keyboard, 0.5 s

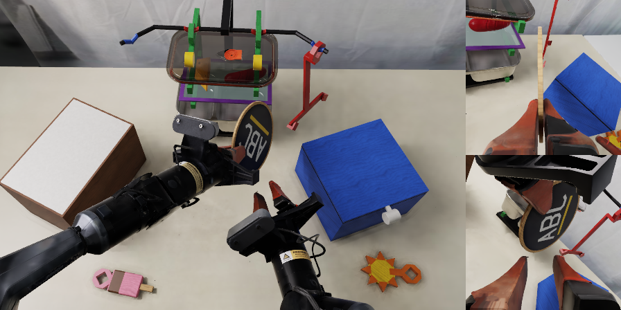R 63 649 299, -19 27 94, 73 -60 32, 29. L 10 623 369, 57 50 65, 82 -34 -45, 4. Camera 849, 0 86 50, 100 0 0

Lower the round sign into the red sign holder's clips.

R> d1 L> w1 k13 q12 l5 x4
